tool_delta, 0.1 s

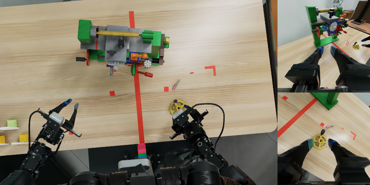R 156 1398 48, -32 68 66, 77 -21 60, 41. L -223 1245 68, 50 25 83, 86 0 -52, 21. Camera 1470, 0 100 8, 100 0 0

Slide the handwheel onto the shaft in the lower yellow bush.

R488492497505499512501 L500500500500500500501
